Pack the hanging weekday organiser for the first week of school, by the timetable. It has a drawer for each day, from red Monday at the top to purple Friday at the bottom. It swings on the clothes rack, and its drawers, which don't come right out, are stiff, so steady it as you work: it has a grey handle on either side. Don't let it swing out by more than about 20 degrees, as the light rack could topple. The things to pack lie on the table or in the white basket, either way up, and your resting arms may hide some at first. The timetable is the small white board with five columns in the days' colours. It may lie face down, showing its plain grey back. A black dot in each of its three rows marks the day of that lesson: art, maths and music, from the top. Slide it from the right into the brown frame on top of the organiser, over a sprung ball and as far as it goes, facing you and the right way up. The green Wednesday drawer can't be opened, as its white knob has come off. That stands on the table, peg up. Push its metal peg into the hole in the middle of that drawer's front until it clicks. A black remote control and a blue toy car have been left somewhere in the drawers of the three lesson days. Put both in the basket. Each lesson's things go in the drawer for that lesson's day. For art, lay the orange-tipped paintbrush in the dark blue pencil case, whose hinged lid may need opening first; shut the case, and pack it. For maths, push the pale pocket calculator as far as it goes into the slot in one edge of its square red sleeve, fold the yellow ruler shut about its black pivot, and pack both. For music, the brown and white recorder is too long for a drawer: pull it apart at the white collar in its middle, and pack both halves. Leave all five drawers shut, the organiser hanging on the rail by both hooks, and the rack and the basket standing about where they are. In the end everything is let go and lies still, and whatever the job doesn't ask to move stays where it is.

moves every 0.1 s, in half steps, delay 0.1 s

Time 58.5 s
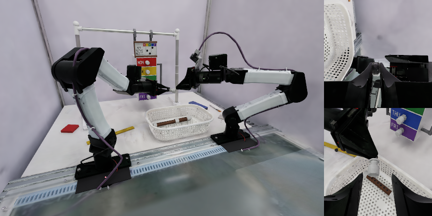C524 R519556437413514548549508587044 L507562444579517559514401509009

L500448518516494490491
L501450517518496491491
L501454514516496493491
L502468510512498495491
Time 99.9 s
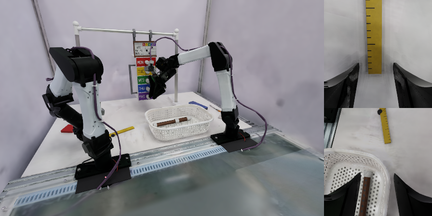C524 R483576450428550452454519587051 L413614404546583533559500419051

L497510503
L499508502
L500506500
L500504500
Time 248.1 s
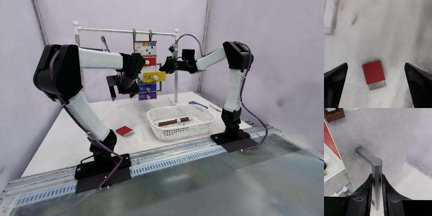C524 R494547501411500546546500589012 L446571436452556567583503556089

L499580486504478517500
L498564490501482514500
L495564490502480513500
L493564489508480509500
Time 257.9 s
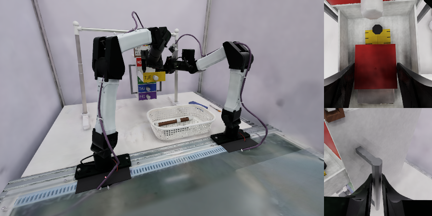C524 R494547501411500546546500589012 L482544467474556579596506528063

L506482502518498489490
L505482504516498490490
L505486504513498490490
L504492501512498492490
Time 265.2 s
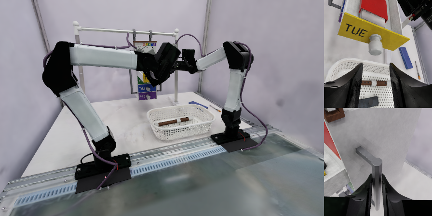C524 R494547501411500546546500589012 L493545432482517597583450524040

L494510535
L494508542
L495506546
L499504544
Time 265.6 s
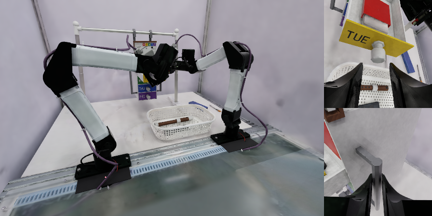C524 R494547501411500546546500589012 L490546437479516596582450526040

L504504532498506499500
L509504521497508500500
L512508510497508500500
L511510509497506500500
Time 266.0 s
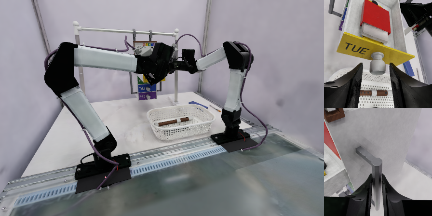C524 R494547501411500546546500589012 L490545440480516597582449526040

L508510506497504500460
L506510508497504500460
L505510507499502502473
L505510507499502502477
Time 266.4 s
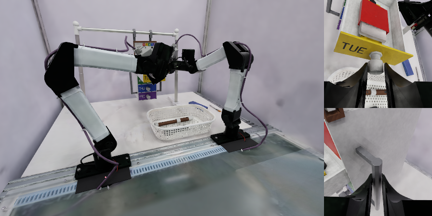C524 R494547501411500546546500589012 L490545440481516597582449525023

L503508505499502502477
L503508505497502503477
L502506504
L503506503
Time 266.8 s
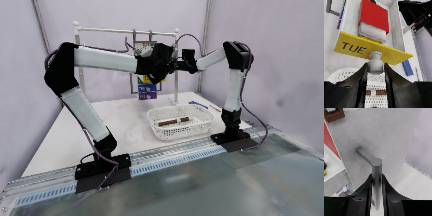C524 R495547501412500547547500588012 L490545441481516597582449525024

R496502492498496499490 L498506514
R493502486497492500490 L495506527
R490504481497490500490 L486504554
R488504474496488499490 L480502570
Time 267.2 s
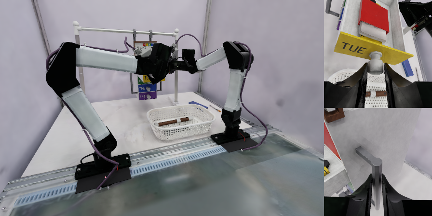C524 R495547502412500547547500588012 L489546444481517597582449525024

R488504474496488499490 L477502583
R488504474496488499490 L477502586
R488504474496488499490 L476502587
R488504474494488500490 L476502587
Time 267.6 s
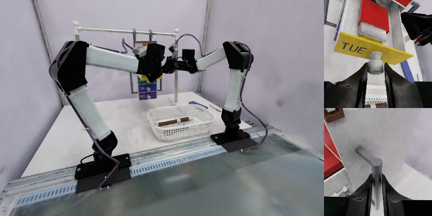C524 R495547502412500547547499588012 L485546458482516597582448524024

R488504474494488500490 L476500587
R488504474494488500490 L477500586
R488504474494488500490 L477502586
R488504474494488500490 L477502583
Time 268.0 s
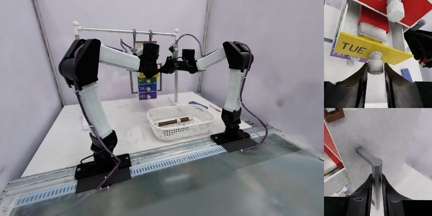C524 R495547502412500547547499588012 L481545472482516597582448524024

R488504474496488499490 L485502558
R488504477496488499490 L487502549499500502490
R488504477496488499490 L489504543
R488504477496488499490 L490504536
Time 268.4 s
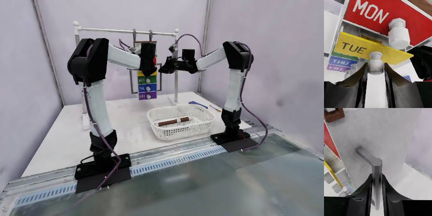C524 R495547502412500547547499588012 L478545480482516597582449524024

R488504474496488499490 L484500531502496501490
R486504473494486500490 L481496523503492500490
R486504473496486499490 L481496516502492501490
R484506466493484499490 L479494516503490500490
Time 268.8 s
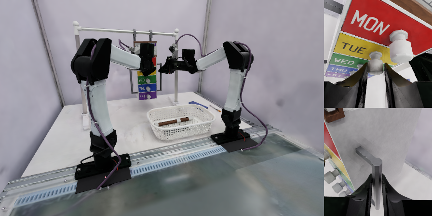C524 R495547502412500547547499588012 L477545483482516597582448523024

R481506460493480499490 L475492518503488500490
R482506459493480499490 L475492518503488500490
R482506459493480499490 L476492519503488500490
R482506459493480499490 L477492517503490500490
R483506465493482499490 L480494517503490500490
R486504470494486500490 L483496514503492500490
R489504475496488499490 L487498512500494500490
R491504482496490499490 L490498512
R493504484496492499490 L491500511
R493502484497492500490 L491500511
R491502482497492500490 L490500512
R493504484496492499490 L491500511
R493504484496492499490 L491500511
R493504484497492500490 L491500511
R491504482496492499490 L491500511
R491502482497492500490 L491500511
R493504484497492500490 L491500511
R493504484497492500490 L491500511
R491504482496492499490 L491500511
R491504482496492499490 L491500511
R491504482497492500490 L491500511
R493504484497492500490 L491500511
R493504484496492499490 L491500511500494500517
R491504482496492499490 L491500511500494500517
R491504482496492499490 L491500511500494500516
R493502489 L499484502
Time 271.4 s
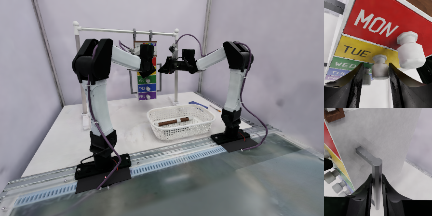C524 R494547501411500545545502589012 L476549485481518597583450525040

R496502492 L500474497505498497500
R496502492 L500474497505498497500
R495502493 L500474497505496497500
R497502495503496497528 L510476469505498497500
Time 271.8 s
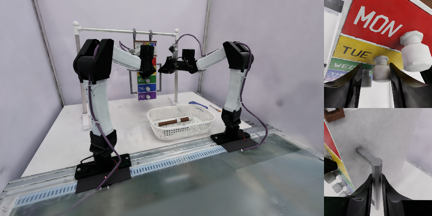C524 R494547500411500545545502589012 L476548485481518596583451526040

R497502495501496498528 L521480442
R497502497503498500526 L518484445
R507496514504506501500 L524496426501502498500
R509496518504508501500 L519510422498502499500
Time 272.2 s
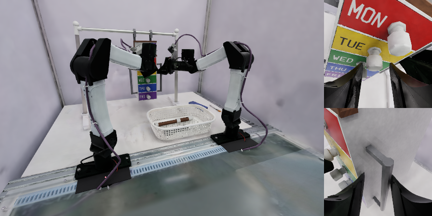C524 R493548497408502540540503592039 L480543479481515597583449524040

R507496516504508501500 L512524437494502500500
R533496504504508501500 L520538439491514508500
R560496491504508501500 L525546445490526515500
R580502474504504498500 L528562445489534522500
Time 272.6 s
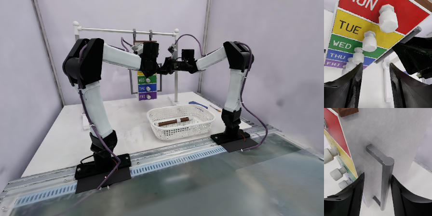C524 R494549496409502540541503591040 L482545471483515597584451522040

R589504460504498495500 L538560449489542525500
R571504471504496495500 L539542463493540520500
R561526465501490490500 L539532470496538517500
R553546456497484482500 L537530471497538516500
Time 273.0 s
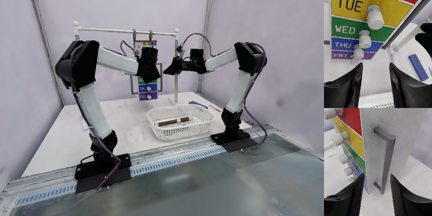C524 R505546489407501537537500593040 L485552465496520598592462512040

R558562444494482476500 L538532467497538516500
R547548456496486481500 L533528470500532513500
R550546453496484481500 L533526470500534513512
R550554450494482479500 L534528469498534514512
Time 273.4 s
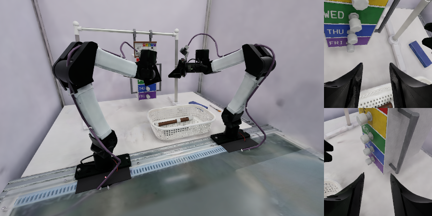C524 R511550480404508528528498596040 L488556463506522597595469501042

R559568443492480475500 L537530466497538516509
R549558455494484479500 L531524469498532512500
R548558449494482479512 L533528467498532512500
R549562445492480478512 L533532465497534513500
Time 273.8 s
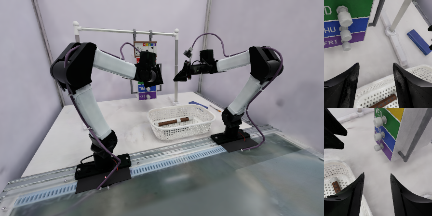C524 R518555472403516519519496598043 L491558460516524596596475490051

R558570434489478475509 L535536462497538516500
R550560448491482479500 L531530466497532513500
R549560442488480480500 L531532466497534513500
R551562436488478480500 L533534465496534515500
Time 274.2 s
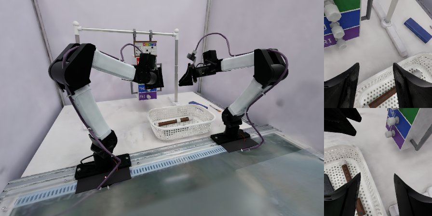C524 R524560464403524510509495600051 L494561458525527593596481480051

R559564427488476477500 L534542460496538517500
R549546439491480482500 L528538464496532515500
R547538435491478482500 L528540461494532516500
R550532432493476484500 L529540459494534516500
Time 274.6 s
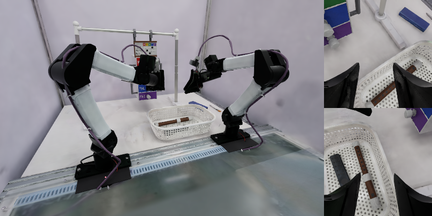C524 R531569455406534499499499600051 L496564455534530589594488469051

R556534424493474484500 L530544455493538518500
R547530435490478487500 L525544458493532515500
R530522452489484491500 L530554455492538519500
R515506470491490498500 L534560450491544523500
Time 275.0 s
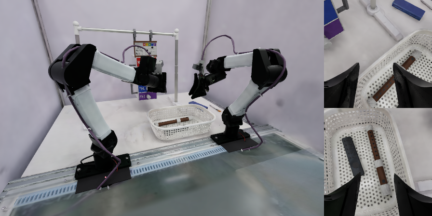C524 R538574446410542489488499599051 L499567453542533585590494458051

R506496487494496500500 L540572447490552528500
R504492495493498502500 L541584448487556531500
R503492500493500502500 L540598453484558534500
R503492500493500502500 L539608457483558535500
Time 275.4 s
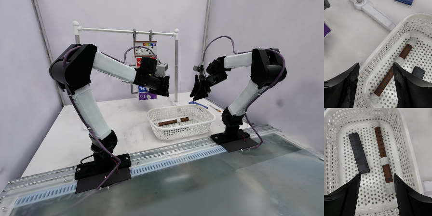C524 R539574444411543487485499599051 L504573449553540574580503441051

R502494501493502502500 L537606463484558534500
R501496498493502502500 L534598469487558531500
R500496500 L531584479491556526500
L526568485492550522500
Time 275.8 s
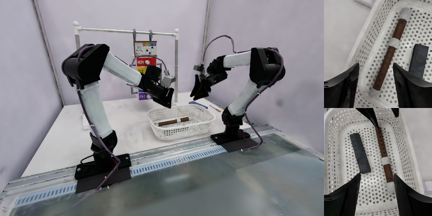C524 R539574444410542486486502599051 L508588446560556557563511423051

L522556487494544516500
L517538486495534509500
L514534483494530508500
L513532485492526506500
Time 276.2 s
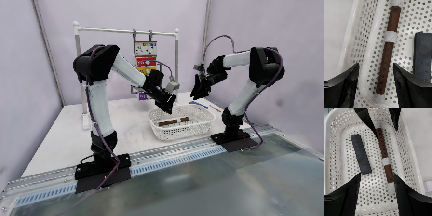C524 R539573444410542486486503599051 L510594446563561547550515415051

L513530488492524506500
L510534485492522506500
L507534482490520505500
L507532482490520505500
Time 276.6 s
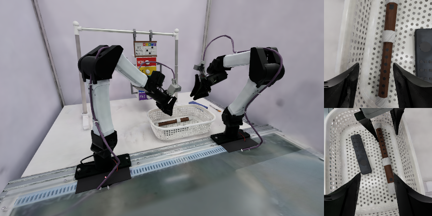C524 R539573444410542486486503599051 L511597447564564542543516411051

L509530484492520504500
L509526484492518504500
L507522482492514501500
L504516483490510499500
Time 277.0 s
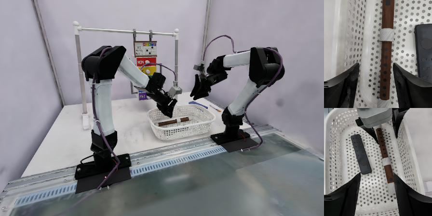C524 R539573444410542486486503599051 L511600447564566539538517409051

L504512483491508498500
L504512483491508498500
L504512483491508498500
L503512484491506498500
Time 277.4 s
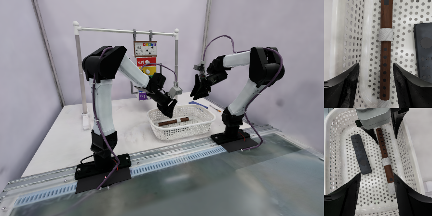C524 R539573444410542486486503599051 L512600446565566537536516408051

L502510488494504498500
L499506492
L500504494
L498504496
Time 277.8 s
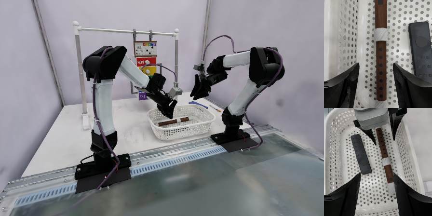C524 R539573444410542486486503599051 L512601445566566534534514407051

L497506497
L497506497
L497506497
L497504497
hold
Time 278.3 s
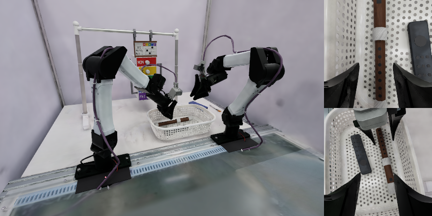C524 R539573445410541486486502599051 L512601444566567534534513407051

hold
L502496504
L502496504
L502510504
L500526503
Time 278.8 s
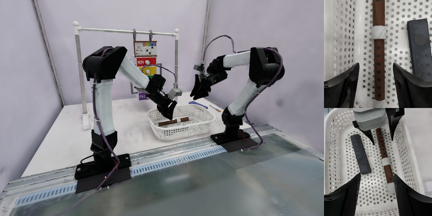C524 R539573445410541486486502599051 L512602444566567534534513407051

L499538502
L499542502
L499536504
L502520507
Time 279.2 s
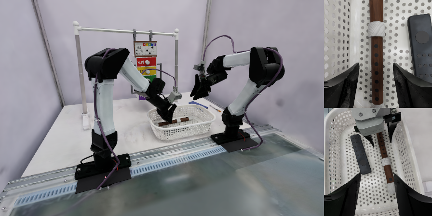C524 R539573445410541486486502599051 L511608443566568533534513407051

L504514508
L502514507
L500520506
L497526503
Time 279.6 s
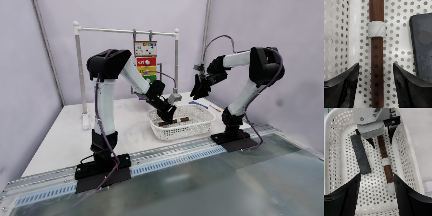C524 R539573445410541486486502599051 L512609444566566534534514407051

L497526503
L499518504
L500510506
L502504504
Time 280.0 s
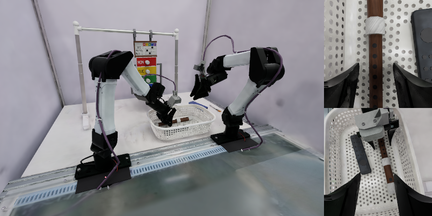C524 R539573445410541486486502599051 L511612444566567534534513407051

L500504503
L500504503
L499506502
L499504502
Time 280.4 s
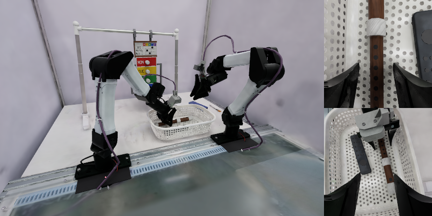C524 R539573445410541486486502599051 L511612444566566534534514407051

hold
hold
hold
L500498500500500500460
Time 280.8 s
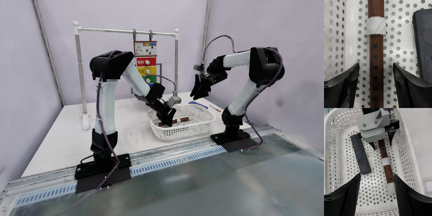C524 R539573445410541486486502599051 L511613444566567534535513407051

L500498500500500500460
L500498500500500500460
L500498500500500500480
L500498500500500500480
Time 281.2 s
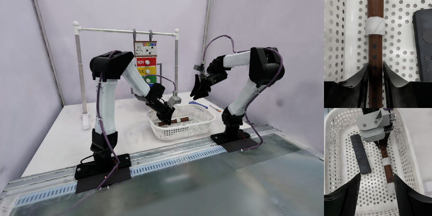C524 R539573445410541486486502599051 L511613444566567534535513407020

L500498500500500500480
L500470500
L500440500
L498410496500508500490
L498384490503516500490
L496372483505532497490
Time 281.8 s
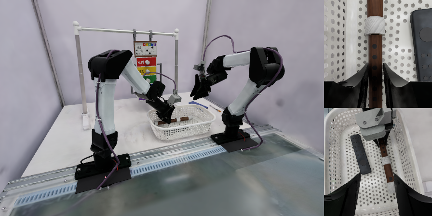C524 R539573445410541486486502599051 L511606444565568532534512407020

L495382469503542497490
L494416464500538500490
R493502496 L497434461497530500490
R487504494 L500444460497522500490
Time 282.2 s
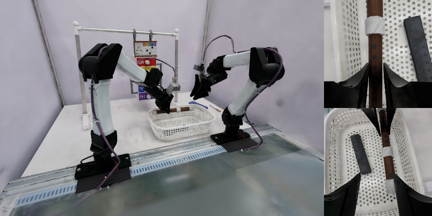C524 R539573445410541487486502599051 L509593443569568525521514403020

R482508493 L504438467498518499490
R484512491 L507436477502514494490
R484520491 L509444484504512493490
R482522493495500496500 L507456485504510493490
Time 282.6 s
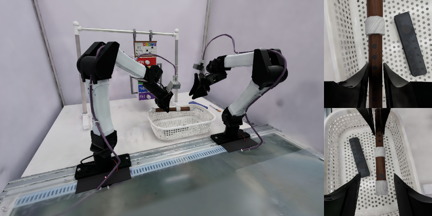C524 R537572445409540488487500599051 L509590441569569520517512402020

R481524492 L508464488502508494490
R485520493 L508464491505506494490
R485520496 L511462493506506492490
R485520496 L510462495506506492490
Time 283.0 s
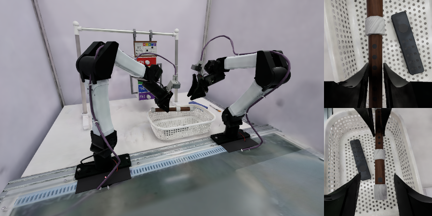C524 R534573444409540487486500599051 L509590440569570519516511402020

R482524493 L510464495506506492490
R484522494 L508474496504506495490
R488518498 L505488497
R494516500 L504502495
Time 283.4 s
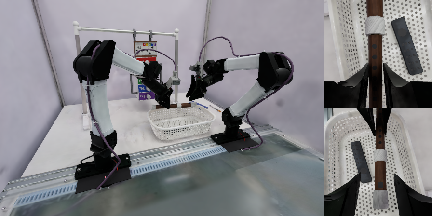C524 R532574442409540487486501599051 L510584440572566520514514402020

R497516500 L501510496
R498516499 L500510497
R498518499 L500508500
R500516497 L500508500
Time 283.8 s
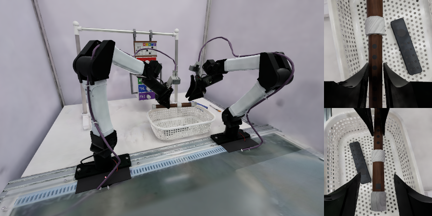C524 R532575443410541487487501599051 L510584440572567519514514402020

R498510499 L500508500
R500504500 L500508500
L499508502
L499508502
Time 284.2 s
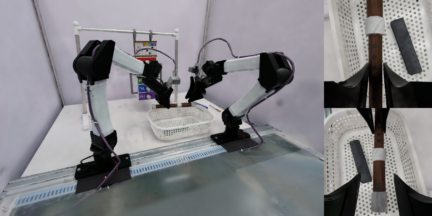C524 R532576443410542487487502599051 L510584440572567519514514402020

L500508500
L500508500
L499506502
L500506500
L500504500
hold
